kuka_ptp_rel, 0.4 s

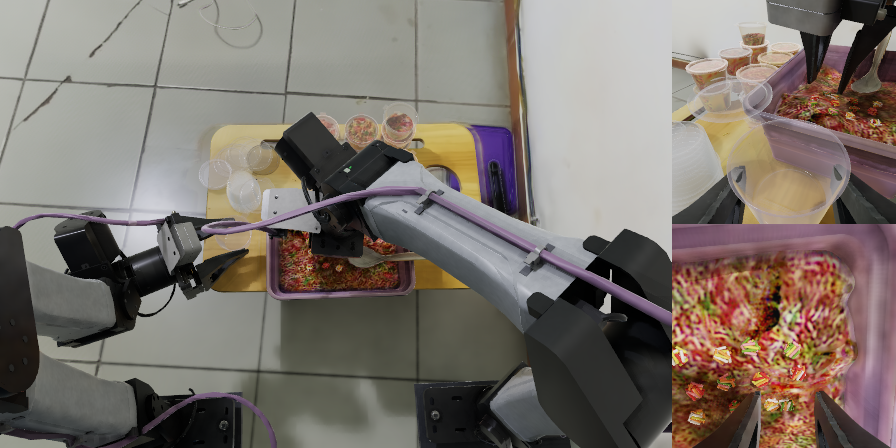R joints 40 99 64 -44 -2 -45, 260 -9 76, 13 15 -98, 99 -10 12, 28. L joints 16 103 14 39 78 49, 249 130 75, 40 -91 -15, -92 -40 1, 45. Camera 60 1 727, 30 -3 -95, -4 -100 2

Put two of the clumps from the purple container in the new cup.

R: PTP_REL {A1 0.16, A2 -0.32, A3 -0.38, A4 0.41, A5 0.30, A6 0.22}
R: GRIP(28.4)
L: GRIP(42.8)
